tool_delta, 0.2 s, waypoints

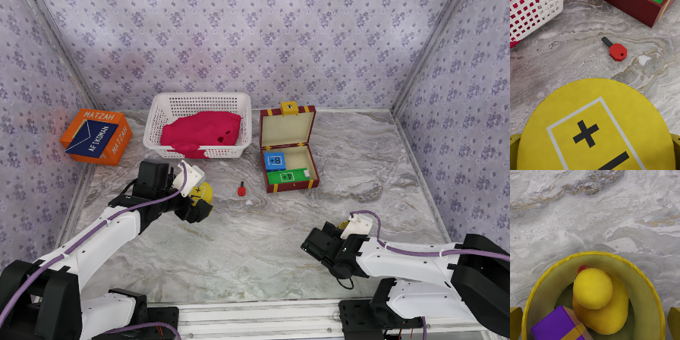R 284 800 330, 40 64 65, 86 -2 -51, 93. L -148 727 417, 46 71 53, 75 1 -66, 84. Camera 848, 2 82 57, 100 -2 0

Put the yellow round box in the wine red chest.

R502497500501501502501 L500500500500500500489
